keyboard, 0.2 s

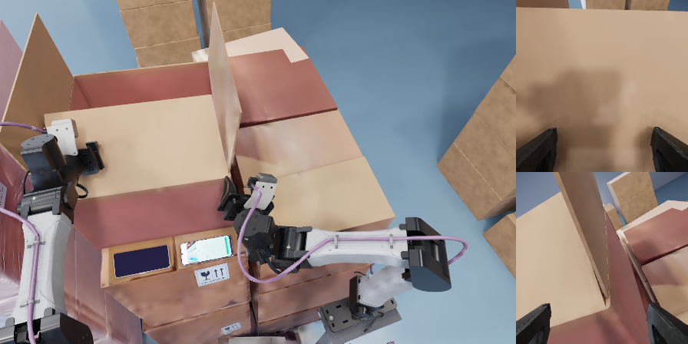R -42 683 447, -25 8 96, 86 47 18, 65. L -432 648 527, -18 41 89, 98 -2 20, 63. Camera 1024, 0 82 57, 100 0 0

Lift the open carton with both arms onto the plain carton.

R> x1 L> a2 f29 w11 k6 l1 x1
